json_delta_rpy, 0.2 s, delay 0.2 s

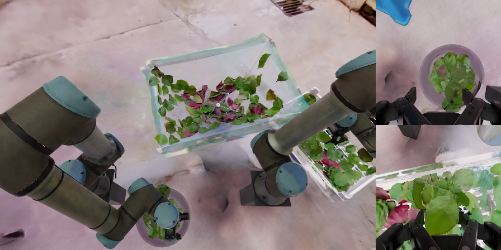R 284 -768 361, -3 12 -99, 95 31 1, 70. L -131 41 372, 0 0 -100, -8 100 0, 85. Camera -164 -12 1363, 45 -1 -89, 1 -100 2

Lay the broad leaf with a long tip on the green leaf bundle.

{"right": {"position": {"x": 5.3, "y": -3.7, "z": 4.1}, "rotation": {"roll": -1.0, "pitch": -0.3, "yaw": 0.8}}}
